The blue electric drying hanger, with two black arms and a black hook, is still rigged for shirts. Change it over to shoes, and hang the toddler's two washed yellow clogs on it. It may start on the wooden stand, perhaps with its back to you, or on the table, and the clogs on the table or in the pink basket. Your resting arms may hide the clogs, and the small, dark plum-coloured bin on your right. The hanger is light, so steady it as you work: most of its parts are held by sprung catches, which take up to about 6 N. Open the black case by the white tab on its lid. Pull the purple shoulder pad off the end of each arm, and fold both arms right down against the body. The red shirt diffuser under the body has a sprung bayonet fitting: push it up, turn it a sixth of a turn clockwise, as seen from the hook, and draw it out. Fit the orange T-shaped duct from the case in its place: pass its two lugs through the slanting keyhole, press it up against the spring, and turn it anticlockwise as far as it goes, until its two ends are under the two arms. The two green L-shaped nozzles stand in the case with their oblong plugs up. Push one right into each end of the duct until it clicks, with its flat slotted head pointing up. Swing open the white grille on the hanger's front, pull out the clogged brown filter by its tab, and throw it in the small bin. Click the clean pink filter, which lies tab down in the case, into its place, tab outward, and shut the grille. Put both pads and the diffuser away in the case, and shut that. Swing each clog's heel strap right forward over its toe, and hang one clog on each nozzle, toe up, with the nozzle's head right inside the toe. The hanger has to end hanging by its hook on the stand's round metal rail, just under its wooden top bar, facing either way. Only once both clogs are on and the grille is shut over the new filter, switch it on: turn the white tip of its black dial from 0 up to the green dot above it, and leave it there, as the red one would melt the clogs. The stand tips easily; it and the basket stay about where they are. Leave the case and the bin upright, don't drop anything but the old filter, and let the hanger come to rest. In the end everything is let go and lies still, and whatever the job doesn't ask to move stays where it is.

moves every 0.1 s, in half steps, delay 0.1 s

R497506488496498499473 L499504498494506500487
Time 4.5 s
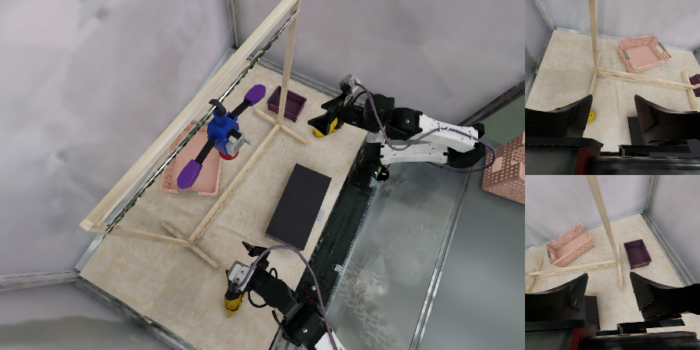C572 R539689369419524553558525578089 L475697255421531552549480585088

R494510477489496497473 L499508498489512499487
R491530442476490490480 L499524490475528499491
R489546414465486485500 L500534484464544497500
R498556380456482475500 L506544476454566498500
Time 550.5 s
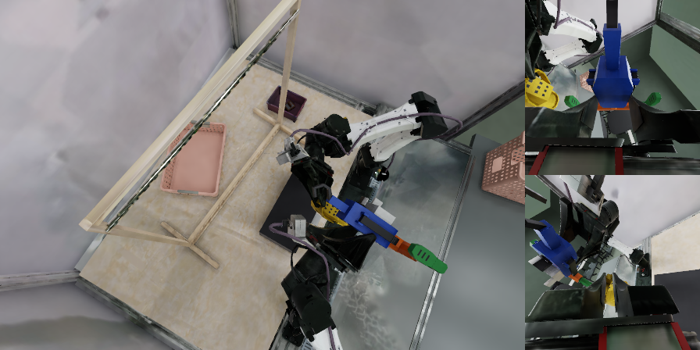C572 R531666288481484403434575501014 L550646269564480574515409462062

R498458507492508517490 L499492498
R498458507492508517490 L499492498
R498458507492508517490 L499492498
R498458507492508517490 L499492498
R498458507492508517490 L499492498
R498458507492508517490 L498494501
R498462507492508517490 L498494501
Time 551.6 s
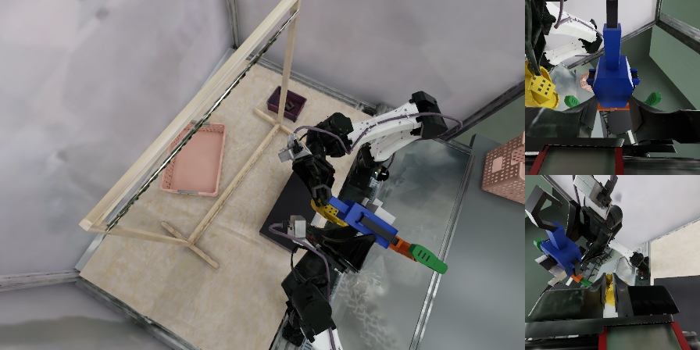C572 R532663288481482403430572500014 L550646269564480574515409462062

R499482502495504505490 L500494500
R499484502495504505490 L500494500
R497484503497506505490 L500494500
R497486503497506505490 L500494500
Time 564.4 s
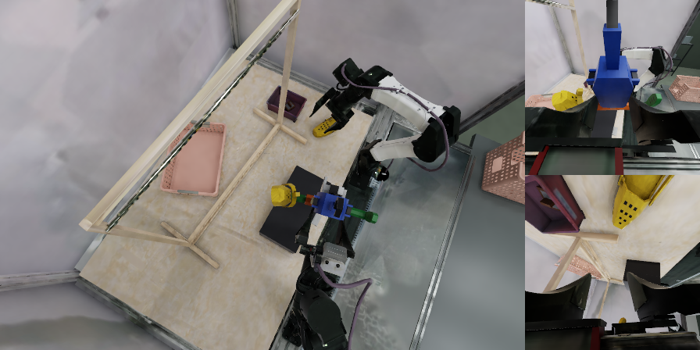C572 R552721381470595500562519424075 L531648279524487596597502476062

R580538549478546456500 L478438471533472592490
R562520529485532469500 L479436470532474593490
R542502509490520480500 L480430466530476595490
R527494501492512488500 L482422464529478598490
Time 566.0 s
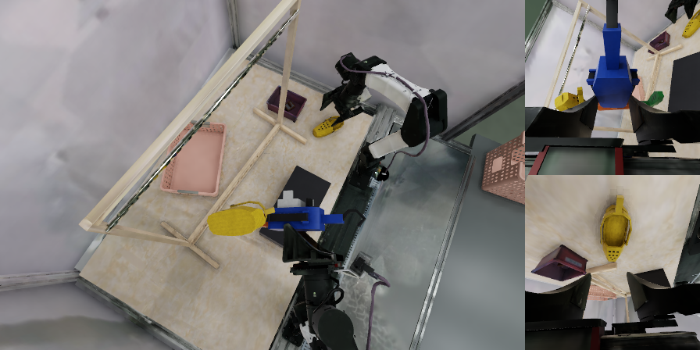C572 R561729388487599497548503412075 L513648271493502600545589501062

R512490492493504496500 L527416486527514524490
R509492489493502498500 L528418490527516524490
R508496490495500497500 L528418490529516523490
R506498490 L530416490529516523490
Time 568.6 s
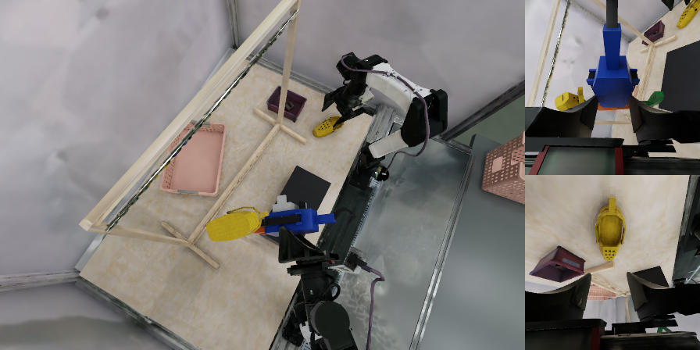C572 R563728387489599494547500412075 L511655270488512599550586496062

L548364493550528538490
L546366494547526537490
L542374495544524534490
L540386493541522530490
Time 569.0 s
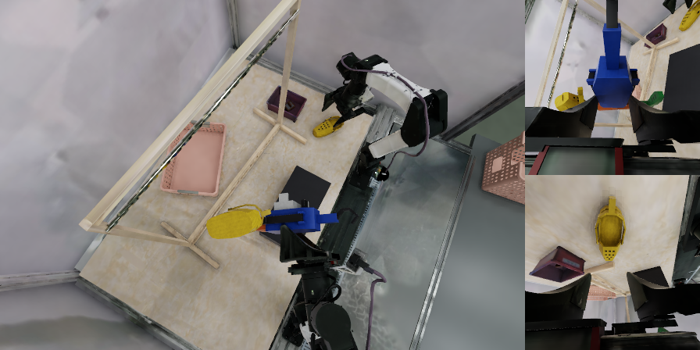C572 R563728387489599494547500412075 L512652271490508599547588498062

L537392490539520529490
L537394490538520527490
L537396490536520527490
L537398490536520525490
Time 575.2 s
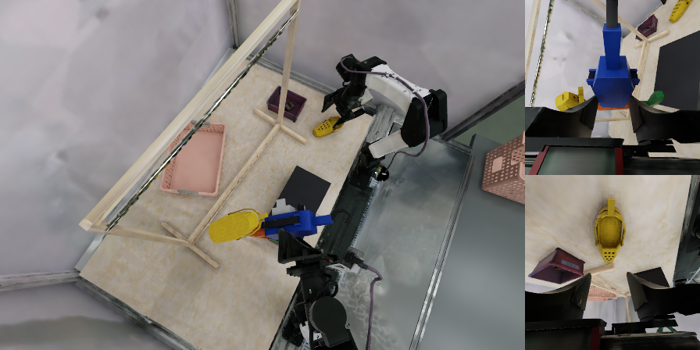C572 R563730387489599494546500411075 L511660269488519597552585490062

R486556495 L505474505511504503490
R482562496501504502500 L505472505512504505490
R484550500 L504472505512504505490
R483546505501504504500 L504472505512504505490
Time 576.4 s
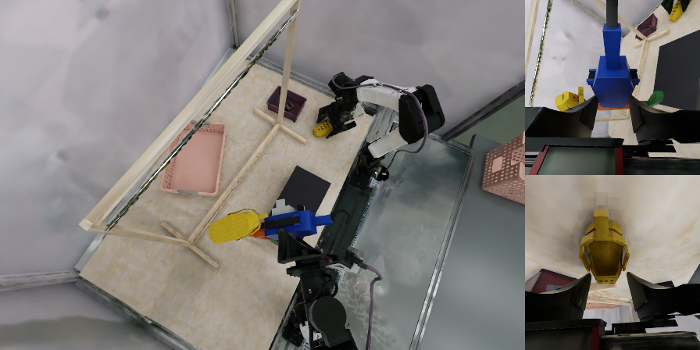C572 R560748384489599495542500409075 L511660269488519597552585490062

R493520498 L506472507512504505490
R493514498 L506472507512504505490
R493510498 L506472507512506505490
R493506498 L506472507512506505490
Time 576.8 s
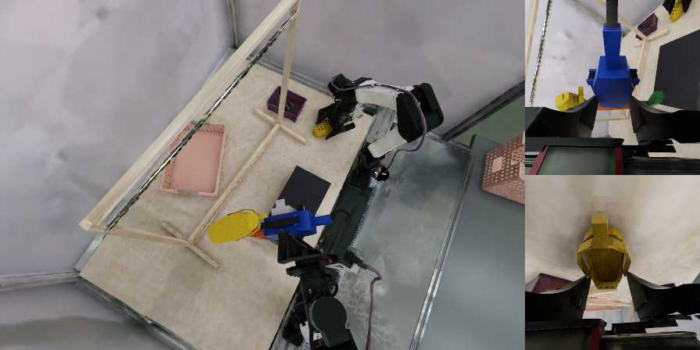C572 R560749385489599495542500409075 L511660269487519597552585490062

R495506495 L506472507512506505490
R497502497498500501500 L508472506512506505490
R498500499 L508472506512506505490
L508472506512506505490
L506472507512504505490
L504472507512504505490
L504474507511504503490
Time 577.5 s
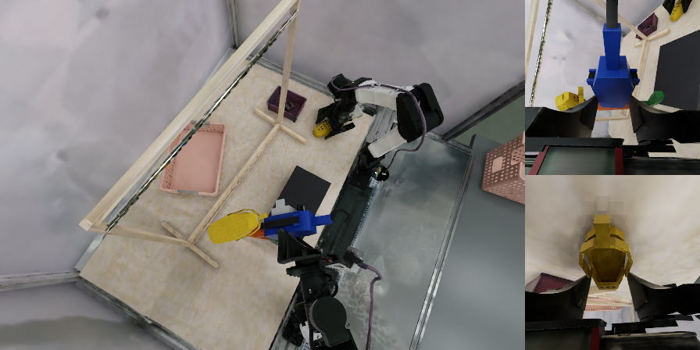C572 R560749385488599495541501409075 L511660269487519597552585490062

L504476505509504504490
L504476505509504504490
L505476505509504504490
L507476504509506504490
L505476505509506504490
L504476505509504504490
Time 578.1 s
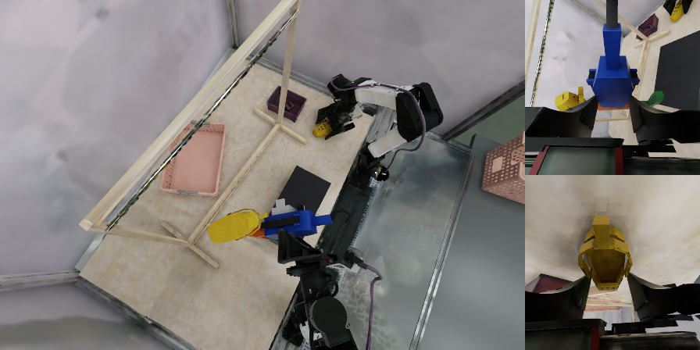C572 R560750385489599495541500409075 L511659269488519597552585490062

R496498501 L506476507509506504490
L505476505509504504490
L505476505509504504490
R499496502 L505476505509504504490
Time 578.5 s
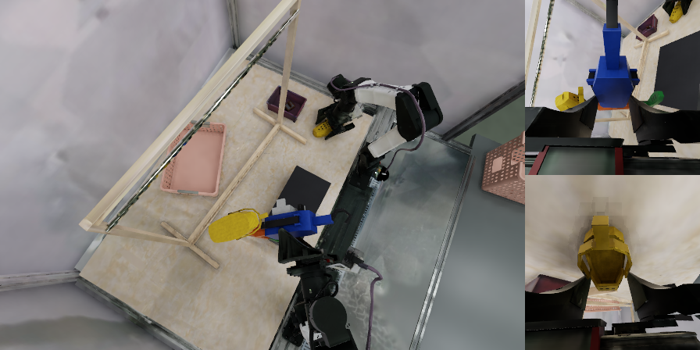C572 R560750384489599494542499409075 L511659269488519598552585490062

R499496502 L504476505509504504490
R499496502 L503476503509504504490
R499496502 L503476503509504504490
R499496502 L505478505509504504490
R499496502 L503478503509504504490
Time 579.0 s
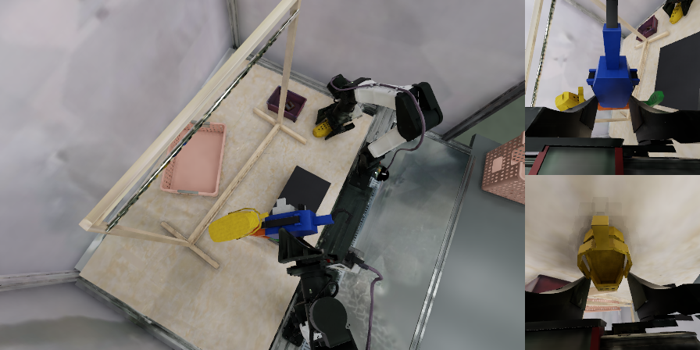C572 R560750384489599494542499409075 L511659269488518598552585491062

R499496502 L503480503507504504490
L503480503507504504490
L503482503507502504490
L503482503507502504490
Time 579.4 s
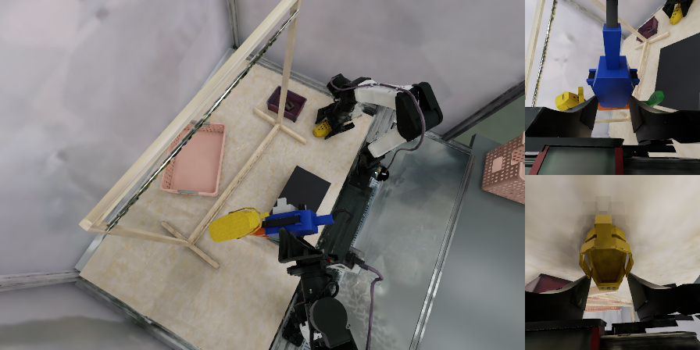C572 R560750385489599495542500409075 L512659269489517598552585491062

L503482503507502504490
R500500500500500500460 L501482502507502502490
R500500500500500500460 L501482502507502502490
R500500500500500500460 L501484502507502504490
R500500500500500500460 L503482503507502504490
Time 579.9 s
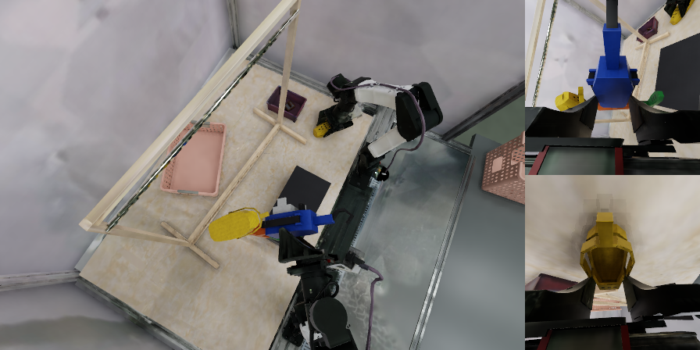C572 R560750385489599494542500409054 L512659269489517598552585491062

R500500500502500499460 L503482503507502504490
R500500500502500499460 L501484504505502503490
L501484502505502503490
L501484502507502502490
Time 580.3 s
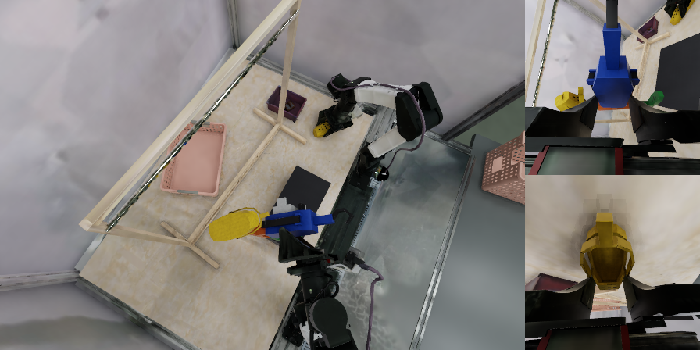C572 R560750385489599494542500409054 L512658269489517598552585491062

L502484501507502502490
L503484503507502502490
L503484503507502502490
L503484503505502503490
L501484502507502502490
L501484502507502502490
L501484502507502502490
L503484503507502502490
L503484503505502503490
L503484503507502502490
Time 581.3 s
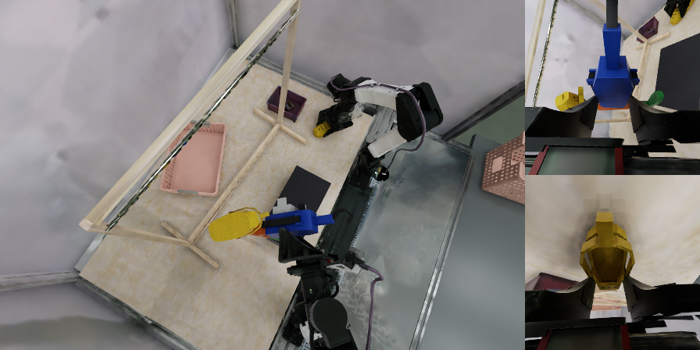C572 R559749385488599495542500409054 L512658269489517598552585491062

L501484502507502502490
R501484502 L501484502507502502490
R501468504 L501484502507502502490
R497432497500494500490 L503484503507502502490
R491402490501488502490 L503484503507502502490
R475380461500468500490 L503484503507502502490
R464378427498450499490 L501484502507502502490
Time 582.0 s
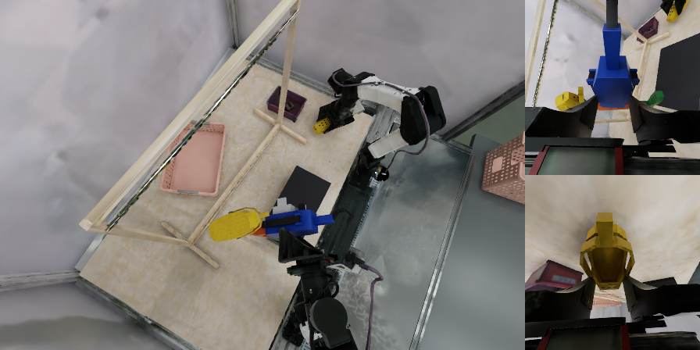C572 R558740386487599497543503410054 L512658269489517598552585491062

R454386392492432494490 L501484502505502503490
R452396378489424491490 L501486502505502503490
R454412369489420491490 L502486501505502503490
R453426366491418490490 L502486501505502503490
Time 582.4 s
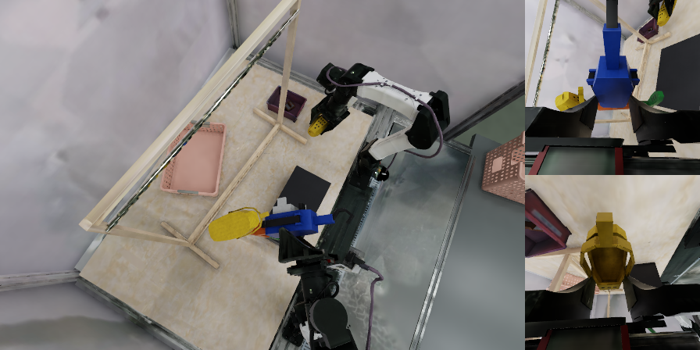C572 R547721372486599495571507430054 L512658269489517598552585492062

R451450360491418488490 L502486501505502503490
R448464356492418488490 L502486501505502503490
R450478360495420489490 L502486501505502503490
R450486362497422490490 L502488501
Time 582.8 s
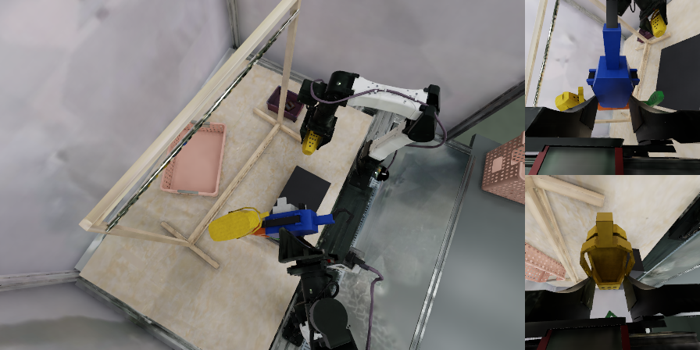C572 R536712349492599490594504467054 L512658269489516598551585492062

R457496366498426494490 L502488501
R462502369497428497490 L502490501
R475512372498432499490 L502490501
R480516373498432499490 L502490499
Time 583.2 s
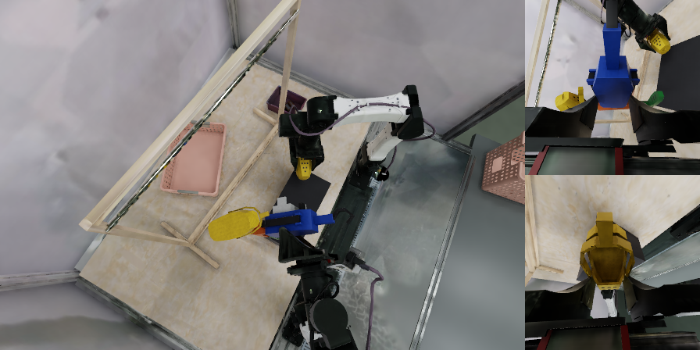C572 R529712324499599488599502511054 L512658270489516598551585492062

R484522382499438498490 L500492500
R481524391498442501490 L500492500
R482526418498454501490 L500490500
R481528437498464501490 L502492501
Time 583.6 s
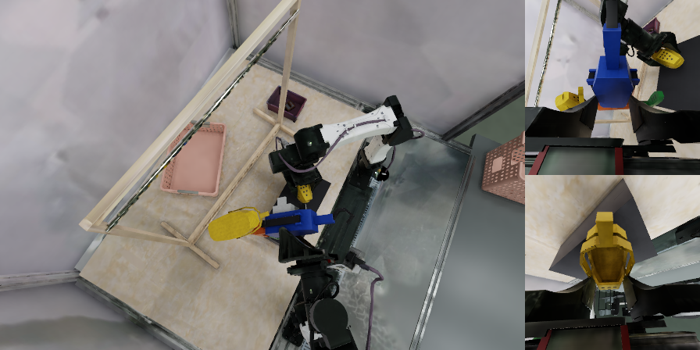C572 R528715307504599489593501538054 L511658270489516598551585492062

R486534464498476501490 L502492501
R490540480498486499490 L502492501
R494538491498492499490 L502492499
R497540497499494496490 L502492501
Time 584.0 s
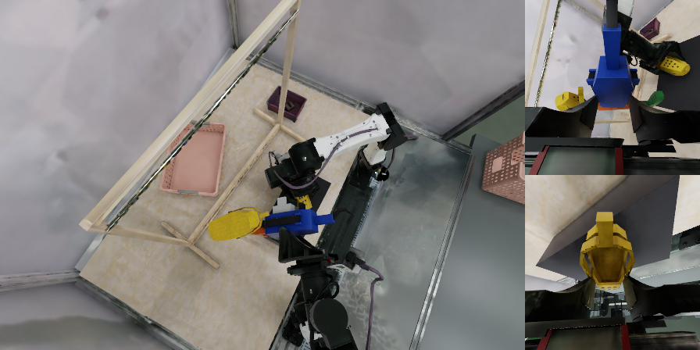C572 R527719302505599489588501547054 L511658270489516598551586492062

R497532497499494496490 L502492501
R495526495498494499490 L502492501
R496522495498494499490 L502492499
R499522496499494496490 L502492499
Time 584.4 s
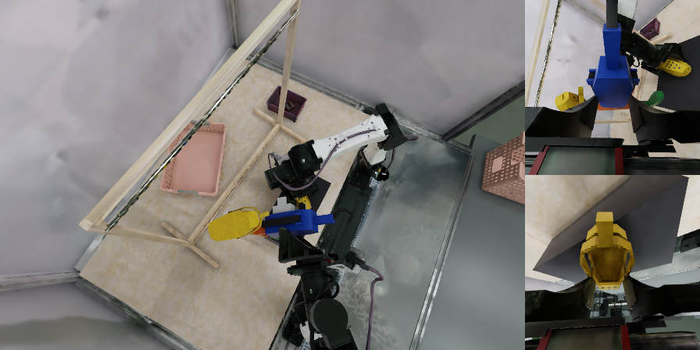C572 R527721302505599489588501548054 L511657270489516598551586492062

R499518496499496496490 L500492500
R499516496499496496490 L502492499
R498512499 L502492501
R496508499499498498490 L502492501
R496508501 L500492500
R496508499 L500492500
R496510499 L502492499
R496508501 L502492501
R496508499 L502492501
R496508499 L502492501
R496508499 L502492501
R496508499 L502492501
R496508501 L502492501
R496508501 L502492501
R496508499 L502492499
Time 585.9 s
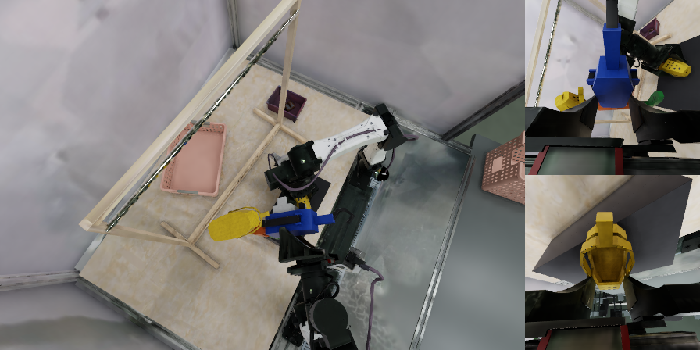C572 R527722302505599489588501548054 L512657270489516598551586492062

R498508499 L502492499
R498506499 L500492500
R496506499 L500492500
R496506499 L498492499
R496506499 L500492500
R496506499 L500492500
R496506499 L500492500
R496504499 L500492500
L500492500
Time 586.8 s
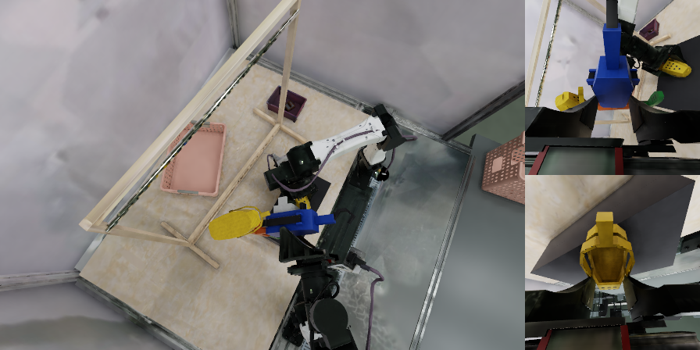C572 R527723302506599489587500548054 L512657270489516598551586492062

L498492499
L498492499
R498496499 L498492499
R498496499 L500492500
L500492500
L500492500
L498492499
L498492499
L498492499
L500492500
L500492500
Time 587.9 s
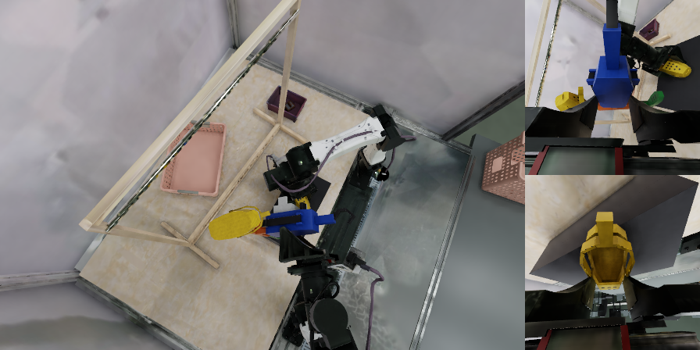C572 R527723301506599489587500549054 L512657270490516598551586492062

L500492500
L498492499
R500500500500500500521 L498492499
R500500500500500500521 L498492499
R500500500500500500520 L500492500
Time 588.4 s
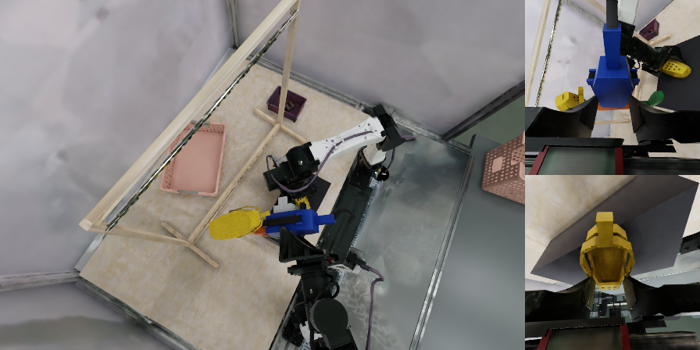C572 R526723301506599489587500549063 L512657270490516598551586492062

L500492500
L500492500
L498492499
L498492499
R501486504 L498492499
R500472506 L500492500
R497444511497500503500 L500492500
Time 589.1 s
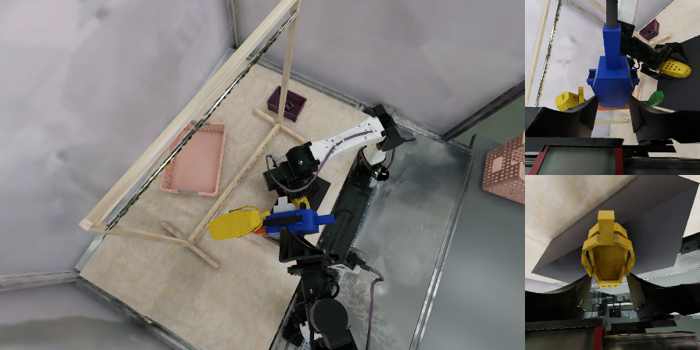C572 R525721301504599489587502549073 L512657270490516598551586492062

R501426518493500504500 L500492500
R498434538482506517467 L498492499
R496446553471510531467 L498492499
R493458566463514547475 L498492499
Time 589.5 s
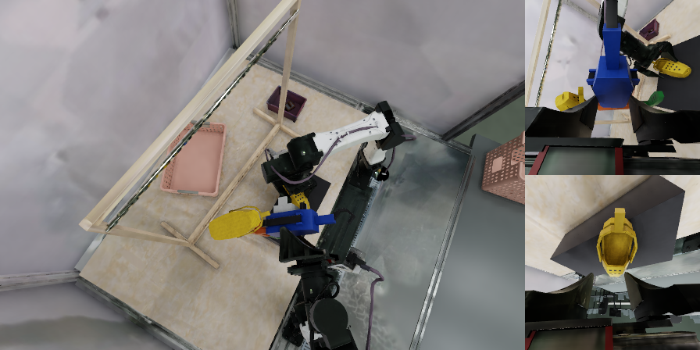C572 R523713305497598482588511546042 L512657270490516598551586492062

R482460565457512563500 L500492500
R468472558460508573500 L500492500
R460482552463504578500 L500492500
R457494547470500581500 L498492499
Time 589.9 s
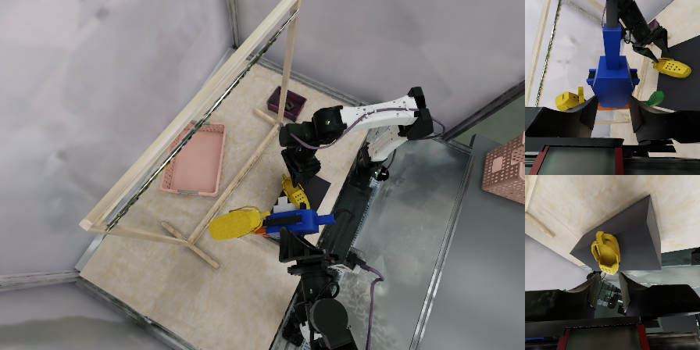C572 R524710318469589468585541532041 L512657270490516598551586492062

R458496543475496583500 L498492499
R461496533481494584500 L498492499
R464492526488494584500 L498492499
R468488519492492577500 L498492499
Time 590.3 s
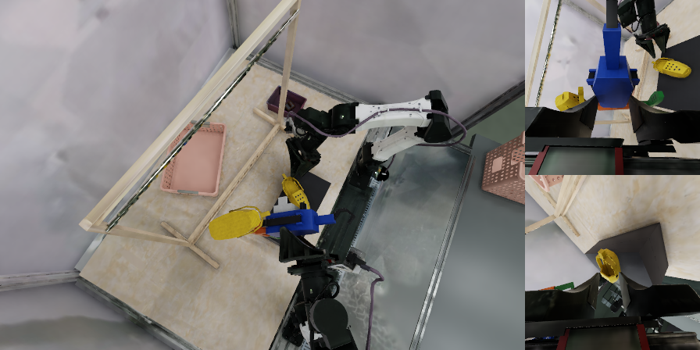C572 R523715326443572461569568524041 L512657270490516598551586492062

R471484514496494569500 L500492500
R472478510499494556500 L500492500
R477476506500494546500 L500492500
R482474503501494533500 L498492499
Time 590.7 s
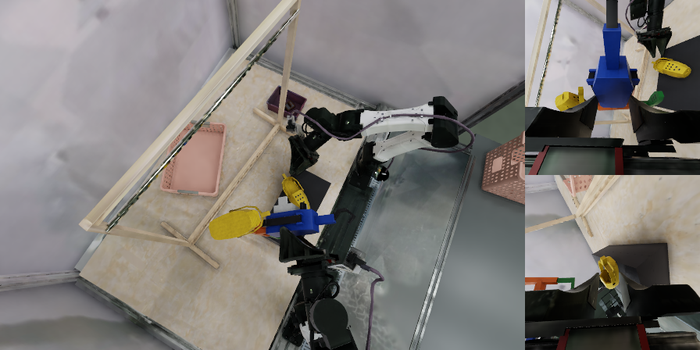C572 R520716328428557459552582522041 L512657270490516598551586492062

R488478501501496525500 L498492499
R494484500501496518500 L498492499
R498488499500496515500 L500492500
R499490498501498510500 L498492499
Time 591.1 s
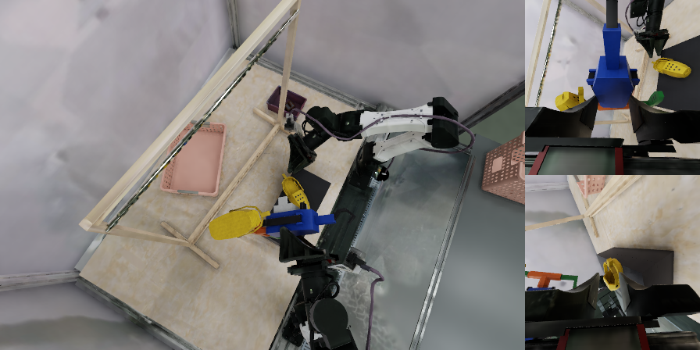C572 R519714328425552459547585523041 L512657270490516598551586492062

R498490501500498508500 L498492499
R498492501500498508500 L498492499
R498492501500498508500 L498492499
R498492501500498508500 L498492499
R498492501500498508500 L498492499
R498492501500498508500 L498492499
R498492501500498508500 L498492499
R500494500500498506500 L498492499
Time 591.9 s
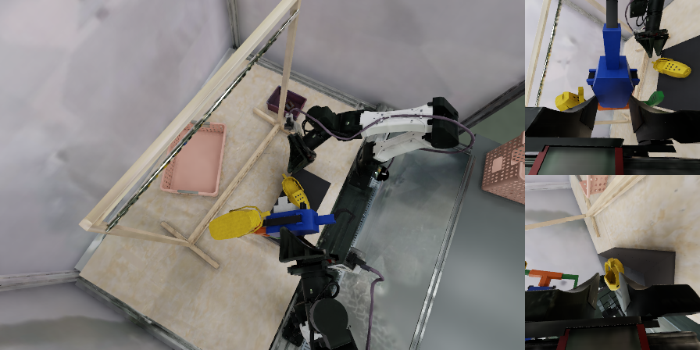C572 R518713328424550458545586523041 L512657270490516598551586492062

L498492499
L498492499
R504502499 L500492500
R504502499 L500492500
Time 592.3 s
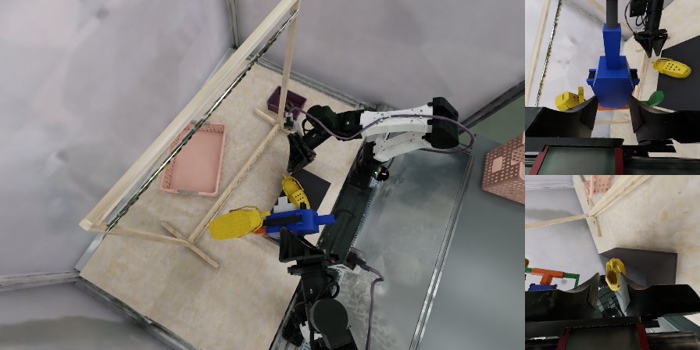C572 R518713328424549458544587523041 L512657270490516598551586492062

L500492500
L498492499
L498492499
R498510499 L498492499
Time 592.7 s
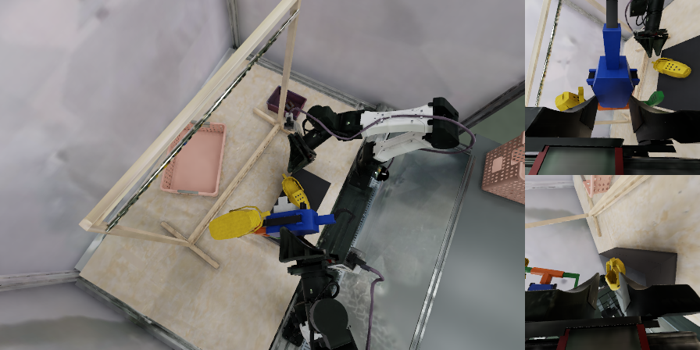C572 R519713328424549457543587523041 L512657270490516598551586492062

R493516496501502498500 L500492500
R481524491 L500492500
R470528488 L500494500
R471530491 L500492500
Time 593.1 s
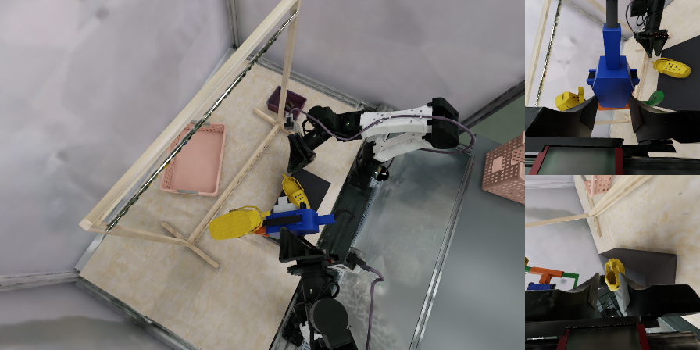C572 R517714327423548457542588524041 L512657270490516598551586492062

R469526494 L498492499
R468514496499506498500 L498492499
R465510495 L500494500
R465508495500506500500 L500492500
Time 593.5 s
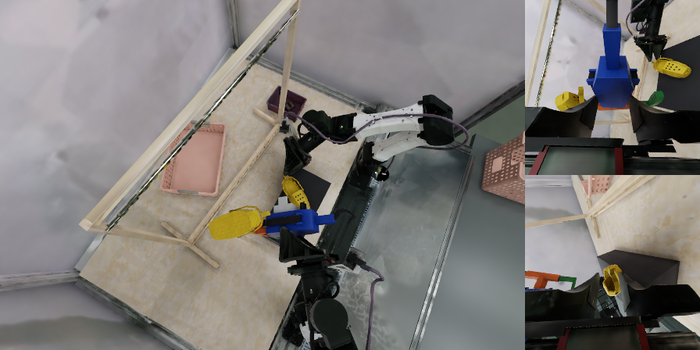C572 R515717326424549457542587524041 L512657270490516598551586492062

R470502498 L500492500
R470500498 L498492501
R472502497 L500492500
R474502497 L500492500
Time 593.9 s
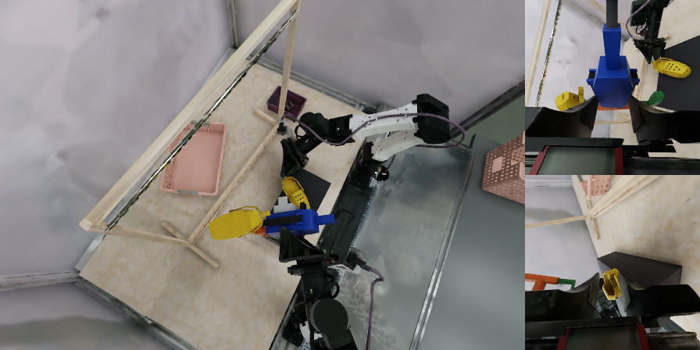C572 R513718326424548457542587524041 L512657270490515598551586492062

R479500499 L500494500
R482496501 L498492499
R482496501 L498492499
R486500502 L500494500
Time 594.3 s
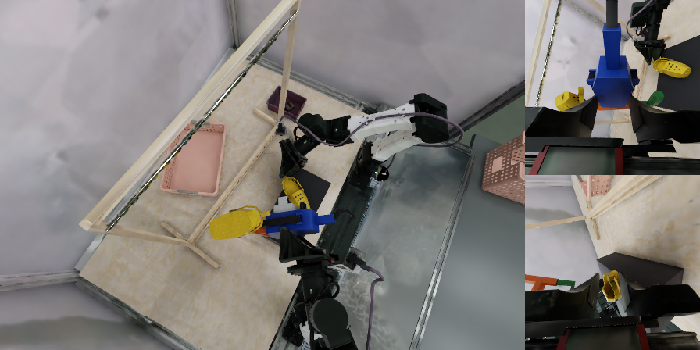C572 R512719325424548457542588524041 L512657270490515598551586492062

R490504501499504496500 L500492500
R492504500 L500492500
R492504500 L498492499
R492504500 L500494500
R492504500 L500492500
R492504500 L500492500
R492504500 L498492499
R492504500 L498494499
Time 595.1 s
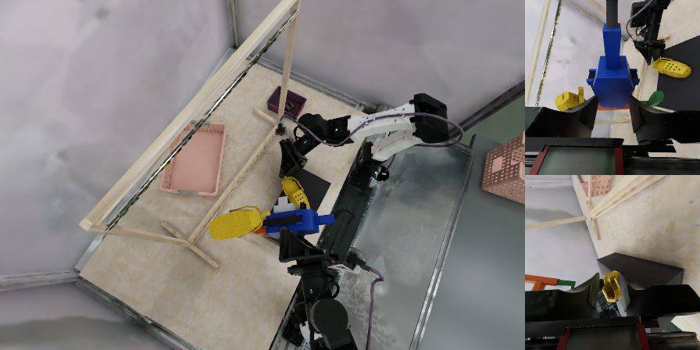C572 R512719325424548457542588524041 L512657270490515598551586492062

R492502500 L500492500
R494498500 L500494500
R494494500 L500492500
R494492500 L500492500
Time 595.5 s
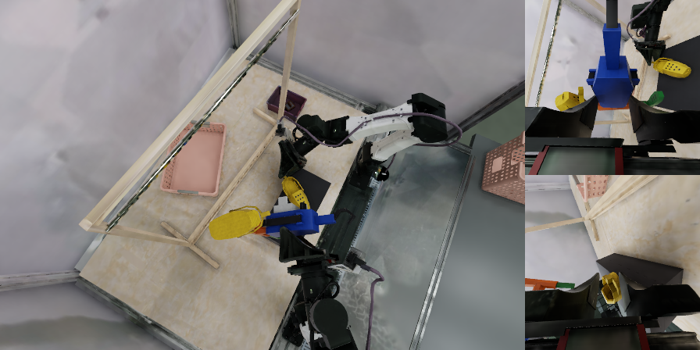C572 R511720325424550458544587523041 L512657270490515598551586492062

R496492499 L498492499
R496492499 L498494499
R496492501501500502460 L498494501
R496492501501500502460 L500492500
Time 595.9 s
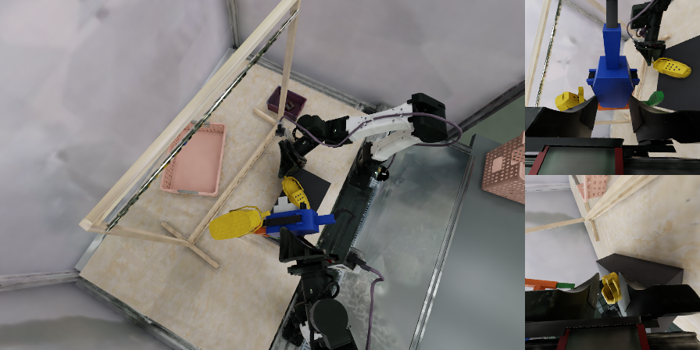C572 R511720325424550458544587523035 L512657270490515598551586492062

R496492501501500502473 L500492500
R496492501501500502487 L500494500
R496492501501498502487 L500494500
R496492501501498502488 L498492501
R498494499 L498494499
